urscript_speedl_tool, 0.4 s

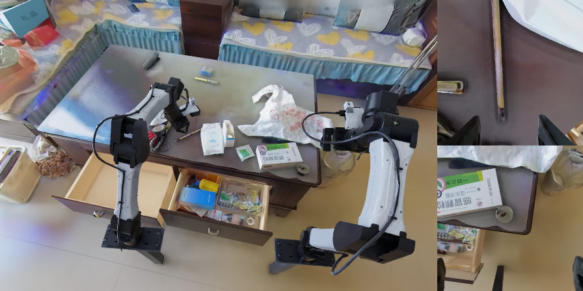R 393 588 418, 4 88 47, 100 -2 -5, 98. L -137 805 646, 20 97 11, 53 -1 -85, 43. Camera 1217, 2 82 57, 100 -3 0

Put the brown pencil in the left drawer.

speedl(in_tool([0.000, 0.000, 0.000, 0.00, 0.00, 0.00]), a=5) # right
rq_move(0) # right
speedl(in_tool([-0.002, -0.001, 0.002, 0.00, 0.00, 0.00]), a=5) # left
rq_move(146) # left
